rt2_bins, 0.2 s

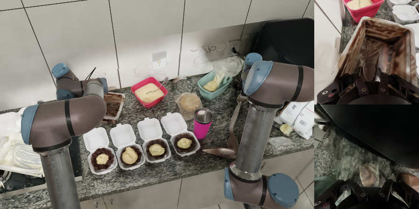R 583 -460 4, 5 -9 -99, -89 -46 0, 80. L 689 342 18, -3 -31 -95, -100 9 1, 59. Camera -294 231 1214, 61 -15 -78, -23 -97 0

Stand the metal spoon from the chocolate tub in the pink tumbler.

0 128 128 128 128 128 128 22 128 128 128 128 128 128 85
